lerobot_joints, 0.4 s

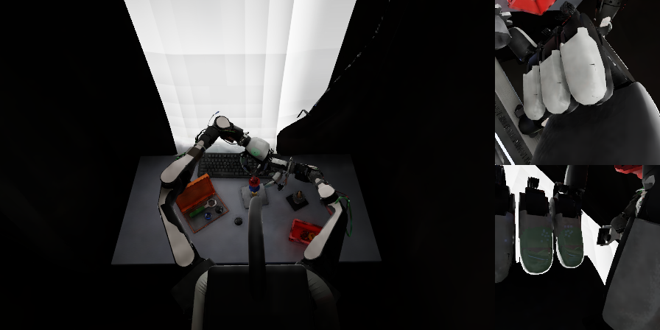R joints -45 -93 130 -47 72 54, 439 -36 127, -65 73 20, -75 -67 1, 54, tips 36 109 78, 40 32 87, 18 74 8, 34 71 -5, 48 69 -18. L joints -3 -93 109 112 -82 -42, 413 -2 254, -62 7 -78, -15 -99 3, 30, tips 29 -97 89, 32 -44 95, 16 -73 20, 28 -76 2, 48 -71 -4. Camera -169 15 1170, 55 1 -83, 2 -100 0
{"right_j1.pos": -45.4, "right_j2.pos": -92.9, "right_j3.pos": 129.7, "right_j4.pos": -46.7, "right_j5.pos": 72.0, "right_j6.pos": 54.0, "right_grip.pos": 56, "right_thumb_x.pos": 36.2, "right_thumb_y.pos": 108.9, "right_thumb_z.pos": 77.6, "right_index_x.pos": 39.6, "right_index_y.pos": 32.5, "right_index_z.pos": 87.2, "right_middle_x.pos": 17.9, "right_middle_y.pos": 73.8, "right_middle_z.pos": 8.2, "right_ring_x.pos": 34.2, "right_ring_y.pos": 71.4, "right_ring_z.pos": -5.4, "right_little_x.pos": 47.8, "right_little_y.pos": 69.4, "right_little_z.pos": -17.8, "left_j1.pos": -3.0, "left_j2.pos": -92.6, "left_j3.pos": 108.7, "left_j4.pos": 112.5, "left_j5.pos": -81.6, "left_j6.pos": -42.0, "left_grip.pos": 31, "left_thumb_x.pos": 29.3, "left_thumb_y.pos": -96.7, "left_thumb_z.pos": 88.9, "left_index_x.pos": 32.5, "left_index_y.pos": -44.0, "left_index_z.pos": 95.5, "left_middle_x.pos": 15.9, "left_middle_y.pos": -72.8, "left_middle_z.pos": 20.3, "left_ring_x.pos": 28.0, "left_ring_y.pos": -76.0, "left_ring_z.pos": 2.2, "left_little_x.pos": 47.7, "left_little_y.pos": -71.4, "left_little_z.pos": -3.9}

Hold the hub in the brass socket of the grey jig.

{"right_j1.pos": -45.3, "right_j2.pos": -92.0, "right_j3.pos": 126.7, "right_j4.pos": -46.1, "right_j5.pos": 70.9, "right_j6.pos": 52.6, "right_grip.pos": 55, "right_thumb_x.pos": 36.3, "right_thumb_y.pos": 108.7, "right_thumb_z.pos": 77.6, "right_index_x.pos": 39.6, "right_index_y.pos": 32.7, "right_index_z.pos": 87.2, "right_middle_x.pos": 17.9, "right_middle_y.pos": 73.8, "right_middle_z.pos": 8.2, "right_ring_x.pos": 34.2, "right_ring_y.pos": 71.4, "right_ring_z.pos": -5.4, "right_little_x.pos": 47.8, "right_little_y.pos": 69.4, "right_little_z.pos": -17.8, "left_j1.pos": -2.8, "left_j2.pos": -92.1, "left_j3.pos": 108.0, "left_j4.pos": 112.4, "left_j5.pos": -81.1, "left_j6.pos": -41.9, "left_grip.pos": 16, "left_thumb_x.pos": 29.3, "left_thumb_y.pos": -96.9, "left_thumb_z.pos": 88.9, "left_index_x.pos": 32.5, "left_index_y.pos": -43.8, "left_index_z.pos": 95.5, "left_middle_x.pos": 15.8, "left_middle_y.pos": -72.8, "left_middle_z.pos": 20.3, "left_ring_x.pos": 28.0, "left_ring_y.pos": -76.0, "left_ring_z.pos": 2.2, "left_little_x.pos": 47.7, "left_little_y.pos": -71.4, "left_little_z.pos": -3.9}
